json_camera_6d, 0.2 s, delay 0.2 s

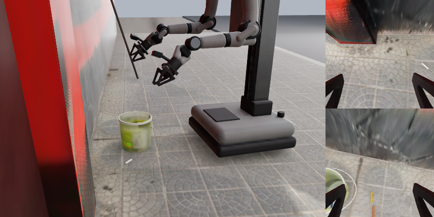R -182 -313 1923, -75 64 18, -24 -52 82, 89. L -25 -115 1409, -67 74 -7, -24 -13 96, 89. Base. Camera 876, 0 -94 -34
{"right": {"position": [-0.182, -0.313, 1.923], "rotation": [-0.616, -0.570, -0.544, -0.244, -0.519, 0.820], "gripper": 0.089}, "left": {"position": [-0.025, -0.115, 1.409], "rotation": [-0.699, -0.665, -0.265, -0.240, -0.131, 0.962], "gripper": 0.089}, "base": [0.000, 0.000, 0.000]}

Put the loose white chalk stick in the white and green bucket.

{"right": {"position": [-0.182, -0.313, 1.923], "rotation": [-0.616, -0.570, -0.544, -0.244, -0.518, 0.820], "gripper": 0.090}, "left": {"position": [-0.025, -0.115, 1.409], "rotation": [-0.699, -0.665, -0.265, -0.240, -0.131, 0.962], "gripper": 0.089}, "base": [0.018, 0.007, 0.016]}
